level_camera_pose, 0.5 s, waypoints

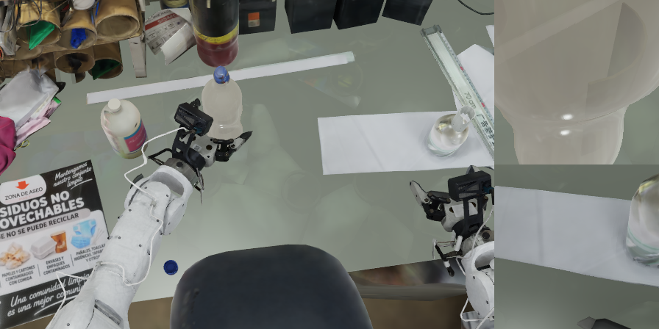R 369 1097 439, -26 21 94, 96 4 26, 111. L -47 1146 588, 53 12 84, 85 -1 -53, 115. Camera 1230, 0 92 39, 100 0 0
R592774360474521594596504526111 L488787397553512584585499447115

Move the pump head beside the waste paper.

R608785363484509598599501516118 L488787397553512584585499447116
